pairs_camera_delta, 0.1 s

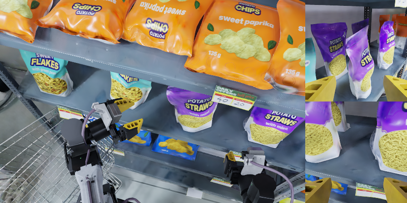R 276 167 952, 3 -65 76, 100 3 -1, 58. L -51 33 879, 89 -41 19, 46 79 -40, 53. Camera 1059, 0 -45 -89

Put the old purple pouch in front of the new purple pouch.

R: position x=+0 y=+0 z=+0 rotation rx=-0.1 ry=+0.0 rz=+0.0 grip=+1 | L: position x=-1 y=+2 z=+2 rotation rx=-0.2 ry=-0.3 rz=-0.5 grip=+1
